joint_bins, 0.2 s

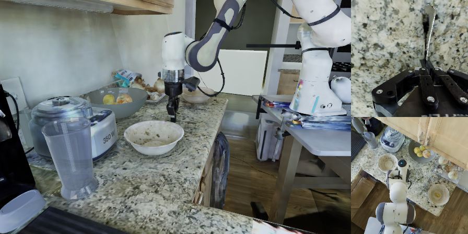R joints 4 36 4 -111 -5 148 25, 610 94 31, 0 0 -100, 22 98 -1, 7. Camera 588 945 384, 1 -93 -37, -100 -2 0

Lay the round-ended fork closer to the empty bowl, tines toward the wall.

131 132 127 129 129 132 141 0
